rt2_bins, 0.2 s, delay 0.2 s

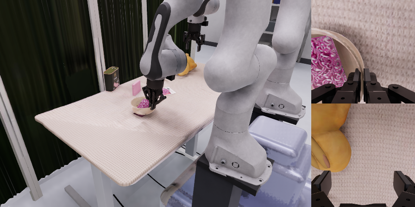R 514 -319 191, 0 0 -100, -100 -1 0, 72. L 388 198 57, 14 0 -99, -99 0 -14, 3. Camera -223 884 572, 57 -66 -48, -76 -65 0

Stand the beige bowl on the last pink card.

0 128 128 128 128 128 128 40 128 128 128 128 128 128 164
